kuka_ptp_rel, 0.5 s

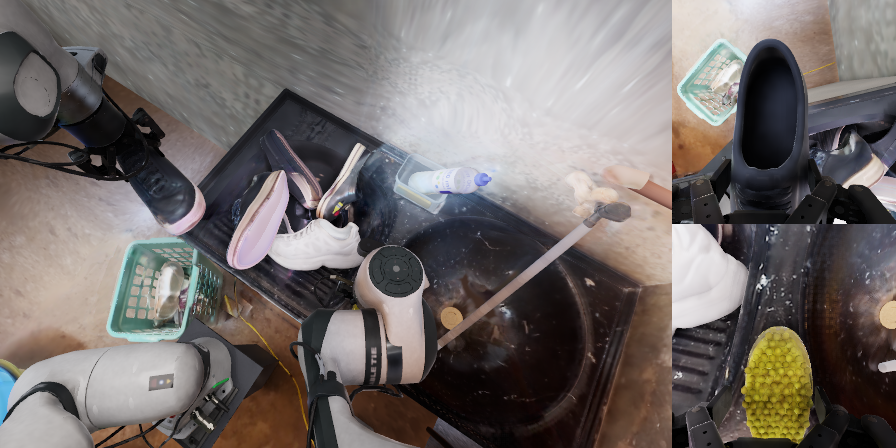R joints 32 -9 2 -153 1 144 22, 339 -14 837, 0 0 -100, 20 -98 0, 84. L joints 39 -30 1 -140 0 110 -37, 300 500 1031, 1 -1 -100, 97 -24 1, 77. Camera 229 6 1572, 30 18 -94, 54 -84 1

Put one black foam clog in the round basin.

R: PTP_REL {A1 0.24, A2 -4.11, A3 1.99, A4 4.70, A5 -1.03, A6 -7.27, A7 -0.30}
R: GRIP(78.3)
L: PTP_REL {A1 -0.02, A2 -0.27, A3 0.03, A4 -0.13, A5 -0.14, A6 -0.03, A7 -0.02}
L: GRIP(37.0)
